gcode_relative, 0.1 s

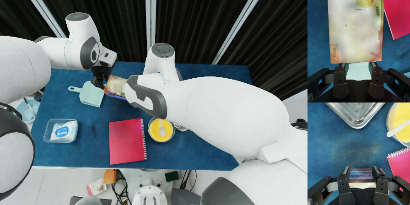R 529 45 114, 1 14 -99, -98 19 2, 45. L 562 258 136, -16 -4 -99, -97 18 15, 41. Camera 192 13 832, 38 0 -92, 8 -100 3

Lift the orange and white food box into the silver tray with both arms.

T1 G91 G1 X0.9 Y-7.8 Z8.0 A0.1 B0.0 C1.1 S45.6
T2 G91 G1 X-1.8 Y-6.9 Z7.6 A-0.1 B0.1 C1.0 S40.9
